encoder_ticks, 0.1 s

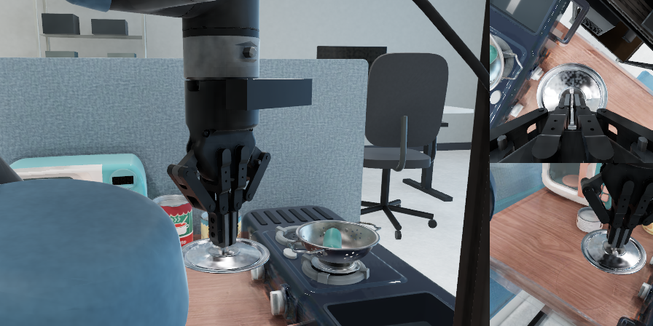R joints -234 -123 144 -111 -90 90, 243 -111 124, -1 0 -100, -58 81 1, 4. Camera -211 -50 287, 96 -18 -20, -18 -98 0
-617,648,3688,786,1021,3074,4

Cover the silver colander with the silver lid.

-635,755,3587,780,1025,2822,0
